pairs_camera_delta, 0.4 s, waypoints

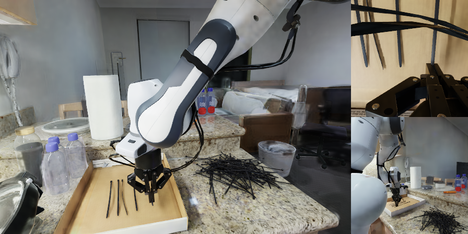R -73 242 548, 3 96 27, 96 -10 24, 4. Camera 408, -2 -97 -24

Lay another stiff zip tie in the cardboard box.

position x=-13 y=+20 z=+10 rotation rx=+0.2 ry=-0.2 rz=+1.6 grip=-4
